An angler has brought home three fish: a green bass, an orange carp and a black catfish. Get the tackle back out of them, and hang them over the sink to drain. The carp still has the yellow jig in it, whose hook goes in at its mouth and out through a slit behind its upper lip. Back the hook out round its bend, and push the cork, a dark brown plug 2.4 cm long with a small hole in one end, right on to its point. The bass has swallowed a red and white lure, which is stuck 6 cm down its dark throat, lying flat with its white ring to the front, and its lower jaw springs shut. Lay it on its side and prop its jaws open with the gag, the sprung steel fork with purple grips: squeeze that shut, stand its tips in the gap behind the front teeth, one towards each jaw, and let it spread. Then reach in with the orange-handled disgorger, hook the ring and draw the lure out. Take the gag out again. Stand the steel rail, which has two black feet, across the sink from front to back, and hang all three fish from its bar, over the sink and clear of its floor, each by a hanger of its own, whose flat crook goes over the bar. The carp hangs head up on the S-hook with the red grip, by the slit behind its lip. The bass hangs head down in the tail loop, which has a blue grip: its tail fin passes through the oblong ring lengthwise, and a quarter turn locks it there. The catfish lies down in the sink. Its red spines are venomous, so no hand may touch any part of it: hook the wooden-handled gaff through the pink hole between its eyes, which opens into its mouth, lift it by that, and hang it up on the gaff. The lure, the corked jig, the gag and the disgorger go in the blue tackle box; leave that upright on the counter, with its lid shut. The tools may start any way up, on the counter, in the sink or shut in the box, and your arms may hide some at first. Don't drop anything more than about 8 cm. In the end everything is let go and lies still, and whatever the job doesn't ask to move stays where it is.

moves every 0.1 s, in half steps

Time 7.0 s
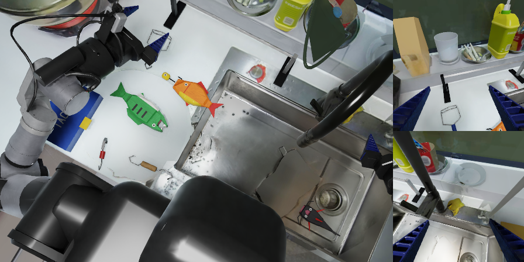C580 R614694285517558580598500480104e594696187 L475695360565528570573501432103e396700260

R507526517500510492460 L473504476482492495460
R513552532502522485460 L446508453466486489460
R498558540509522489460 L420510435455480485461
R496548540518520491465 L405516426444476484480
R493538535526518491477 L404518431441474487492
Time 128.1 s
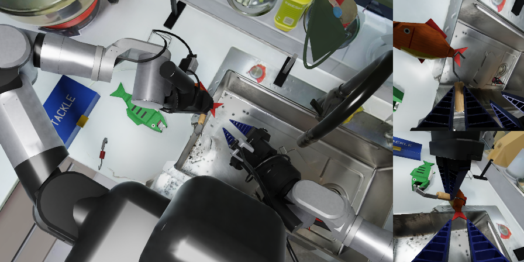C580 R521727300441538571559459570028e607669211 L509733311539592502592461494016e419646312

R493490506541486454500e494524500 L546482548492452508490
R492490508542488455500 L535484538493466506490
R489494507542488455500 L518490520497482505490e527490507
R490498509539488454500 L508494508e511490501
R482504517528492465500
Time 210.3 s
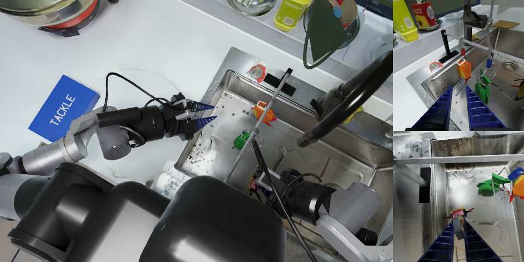C580 R544736262454585527552501586017e611652194 L515728309591533526525507403025e394699259

R459496524
R476498513
R479500508
R480500510
R476498511
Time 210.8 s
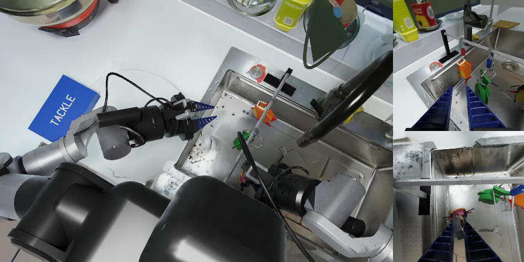C580 R538735265454585527551500586017e611657201 L515728309591533526525507403025e394699259

R482500509e496522516
R485500506
R488498508
R489498507
R489498507
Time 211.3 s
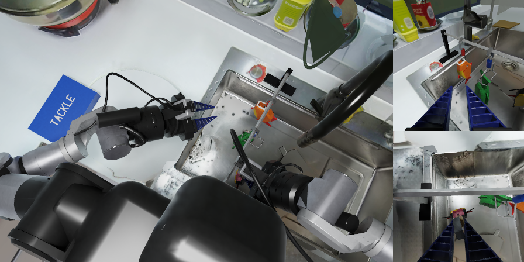C580 R534735266454585527551500586017e610661204 L515728309591533526525507403025e394699259

R489498507
R491498506
R495500504
hold
hold
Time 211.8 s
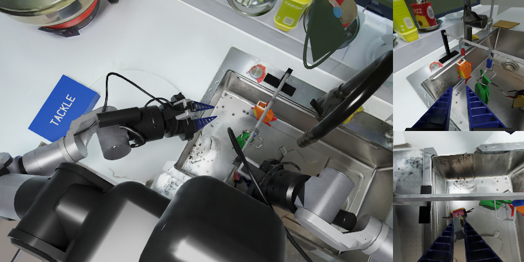C580 R533735267454585527551500586017e610662206 L515728309591533526525507403025e394699259

hold
R492500508
R487500514502500501490
R483498515
R478498512
R478500512
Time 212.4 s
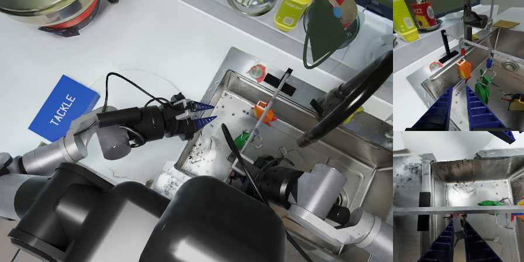C580 R530735270454584528551500586017e609664209 L515728309591533526525507403025e394699259

R480500512
R489500507
R491506506
R491510506
R491510505
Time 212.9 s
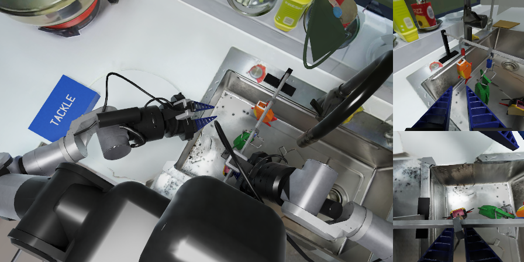C580 R526736272454584528551499586017e607667214 L515728309591533526525507403025e394699259

R497510503
R498510501
R498508501
R498508501
R498508501
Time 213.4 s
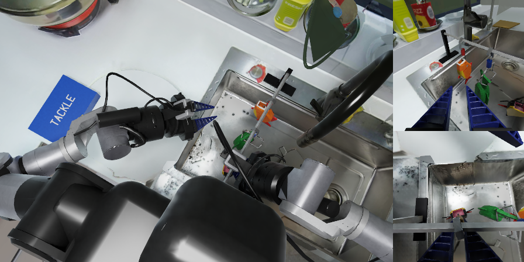C580 R526738272454584528551499586017e607669214 L515728309591533526525507403025e394699259

R498506499
R499504498
R501504498
R501504498
R501504498
R501504498
R501504498
R501504498
R501504498
R501504498498500501514
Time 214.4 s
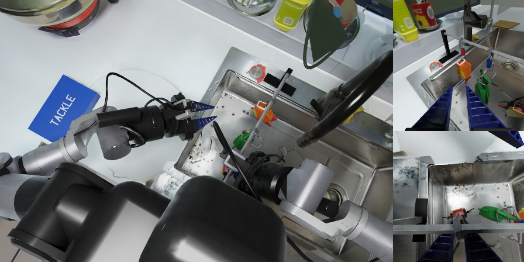C580 R526739272453584528551499586018e607669214 L515728309591533526525507403025e394699259

R501504498498500501514
R501504498500500500511
hold
hold
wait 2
R514496492
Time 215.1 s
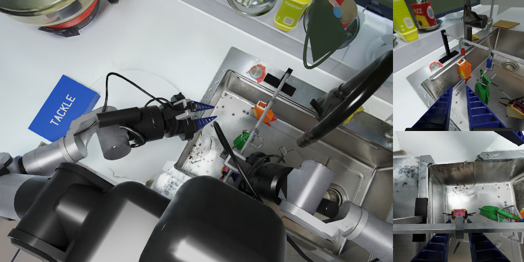C580 R526739272453584528551500586030e607669213 L515728309591533526525507403025e394699259

R527494486
R531494485
R531492485
R519494493
R515496496
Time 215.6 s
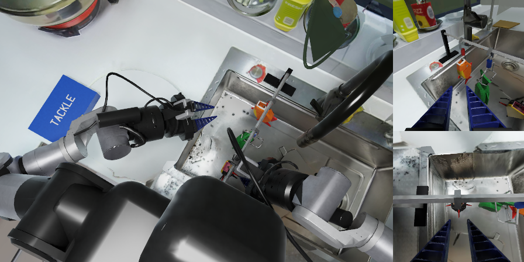C580 R533738268453584528551500586030e609664206 L515728309591533526525507403025e394699259

R516494491
R520494490
R511496495
R508496498
R510496497
